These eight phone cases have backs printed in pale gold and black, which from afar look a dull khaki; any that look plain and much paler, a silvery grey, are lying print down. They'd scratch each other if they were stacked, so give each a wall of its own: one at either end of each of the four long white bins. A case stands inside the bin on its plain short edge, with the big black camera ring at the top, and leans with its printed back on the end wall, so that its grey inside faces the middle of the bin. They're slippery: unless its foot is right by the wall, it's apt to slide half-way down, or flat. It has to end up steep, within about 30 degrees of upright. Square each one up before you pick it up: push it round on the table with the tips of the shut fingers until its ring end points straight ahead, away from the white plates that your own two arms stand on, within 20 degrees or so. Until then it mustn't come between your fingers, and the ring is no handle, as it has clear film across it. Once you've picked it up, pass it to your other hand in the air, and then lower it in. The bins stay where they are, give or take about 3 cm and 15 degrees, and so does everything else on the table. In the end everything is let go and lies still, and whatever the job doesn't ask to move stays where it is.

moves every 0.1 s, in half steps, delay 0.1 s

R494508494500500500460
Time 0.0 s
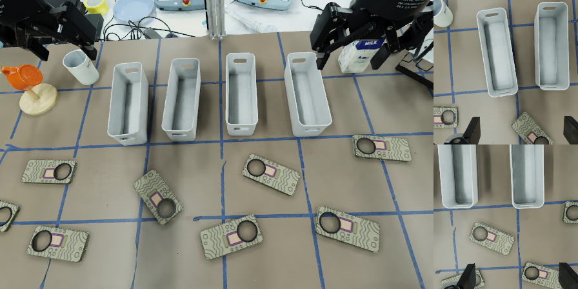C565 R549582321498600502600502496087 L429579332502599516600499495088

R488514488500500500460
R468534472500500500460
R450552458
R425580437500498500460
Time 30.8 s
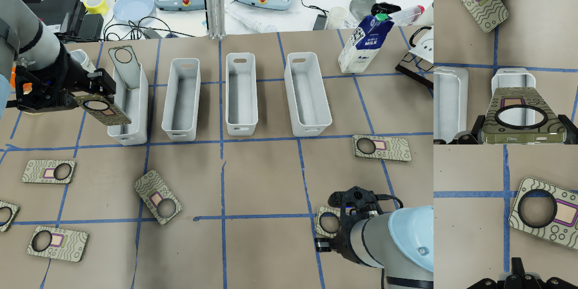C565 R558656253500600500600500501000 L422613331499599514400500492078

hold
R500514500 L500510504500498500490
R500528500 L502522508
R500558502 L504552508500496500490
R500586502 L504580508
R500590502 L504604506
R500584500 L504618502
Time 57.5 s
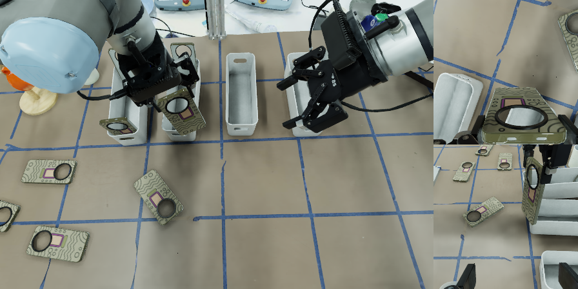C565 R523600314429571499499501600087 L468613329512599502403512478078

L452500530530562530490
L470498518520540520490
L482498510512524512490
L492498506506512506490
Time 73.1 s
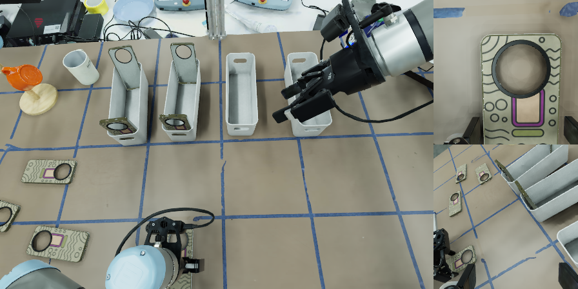C565 R522599314428569498539543581087 L464674243500600500600500500083

R488498500414580501500 L498486498500500500460
R488498500412580503500 L498474498500500500460
R488498500412580503500 L502438506502504498460
R488500498412580503500 L508404516504508496490
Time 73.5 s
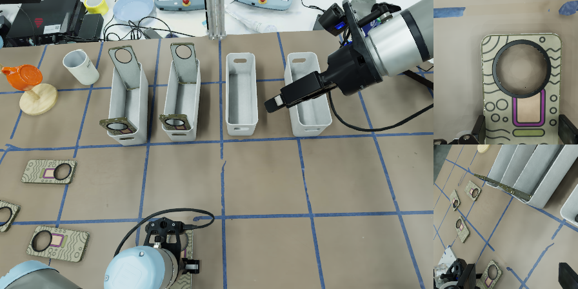C565 R520599314427568498560566545087 L464672243500600500600500499077

R488502498410578503500 L522384550514526486490
R488502498410578501500 L537374580522544478490
R490500498410578501500 L553380614532564468490
R490500498410576501500 L565386639540580460490
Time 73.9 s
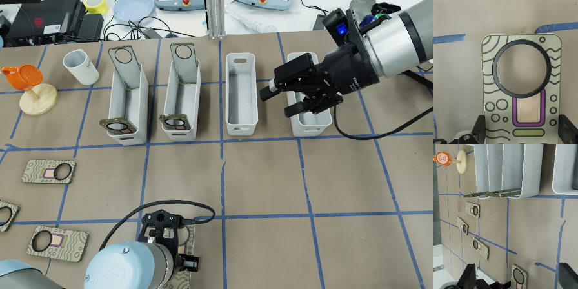C565 R519599314425566498566575491087 L467658250507600505599494487077

R490500498410576501500 L573392657546590456490
R488500498410576503500 L578396667550596454490
R488500498410576503500 L580396673552598452490
R488500498410576503500 L580398673554600451490
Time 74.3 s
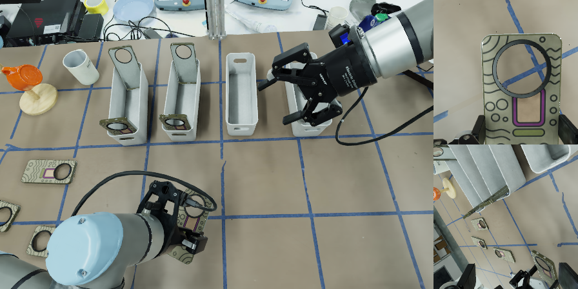C565 R518599314424565498557565450087 L475647266526595515587483454077

R488500498410576503500 L578398675554600451490
R488500498410576503500 L578400673554600451490
R488500498414570503500 L578400673552598452490
R490500498420566501500 L578400671552598450490
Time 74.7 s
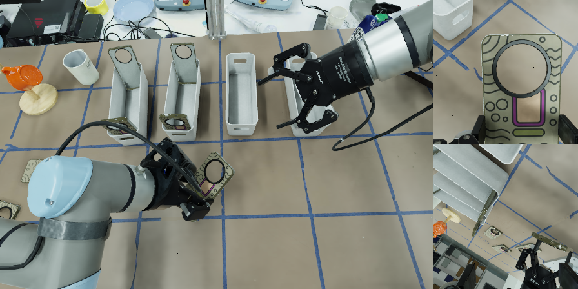C565 R517599314422563498534540415087 L485635286552584517556482420077

R490500500430556501500 L569410655546590454490
R492500500440548501500 L563418641542580458490
R494498500456536500500 L547436612534562468490
R496500498466528500500 L535452586526546474490
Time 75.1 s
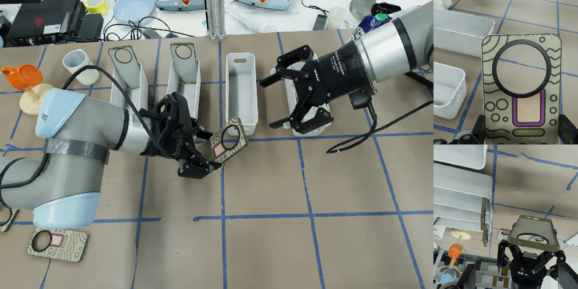C565 R515598314422562498509509401087 L495623307574567506515493401077

R498500498480518500500 L523470556516530484490
R498500498488510500500 L512482532510518490490
R498500498494506500500 L506492518506510494490
L502496508
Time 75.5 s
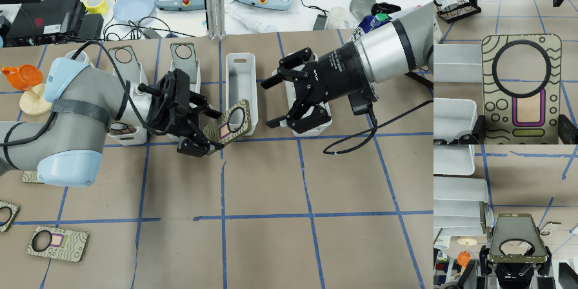C565 R515599314421562499502501400087 L497620313578562502503499400077

L502498504
hold
hold
hold
